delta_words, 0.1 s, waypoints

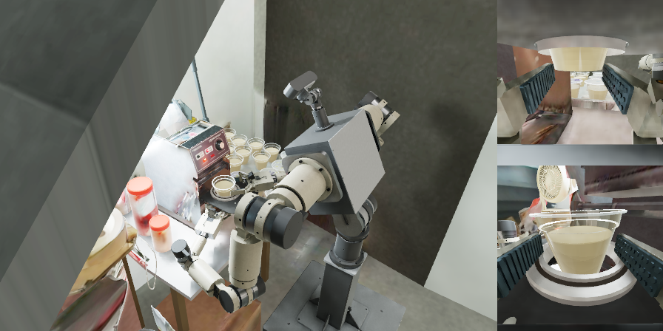R -81 925 1195, -97 3 -25, -25 0 97, 74. L -104 981 1183, 36 -21 91, 93 1 -37, 53. Camera 1117, 0 56 83, 100 0 0

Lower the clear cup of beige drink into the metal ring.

R right 15 up 5 away 5 tipaway 0 open 2 L up 1 tipaway 0 close 6
